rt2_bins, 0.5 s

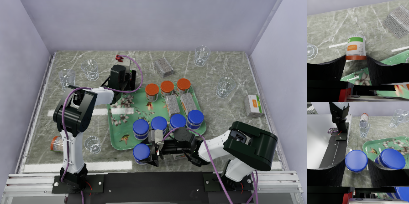R 109 49 83, 0 98 -18, 100 0 1, 70. L 501 133 45, 85 -18 -49, -20 -98 0, 66. Camera -180 23 962, 51 -2 -86, -2 -100 2

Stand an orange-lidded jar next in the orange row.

0 128 128 128 128 128 128 0 131 126 161 120 132 136 181
